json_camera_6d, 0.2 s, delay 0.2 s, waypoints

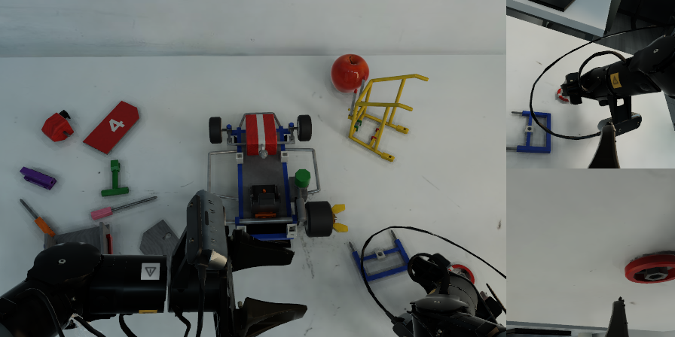R 319 177 640, 52 -2 85, -66 -64 39, 59. L 38 125 452, 97 7 23, 13 66 -74, 61. Camera 684, 0 -53 -85
{"right": {"position": [0.319, 0.177, 0.640], "rotation": [-0.533, 0.772, 0.346, -0.664, -0.636, 0.394], "gripper": 0.059}, "left": {"position": [0.038, 0.125, 0.452], "rotation": [0.199, -0.748, -0.633, 0.126, 0.660, -0.740], "gripper": 0.061}}

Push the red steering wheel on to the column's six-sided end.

{"right": {"position": [0.334, 0.176, 0.663], "rotation": [-0.530, 0.773, 0.348, -0.664, -0.634, 0.396], "gripper": 0.059}, "left": {"position": [0.038, 0.125, 0.451], "rotation": [0.198, -0.745, -0.637, 0.131, 0.664, -0.736], "gripper": 0.061}}
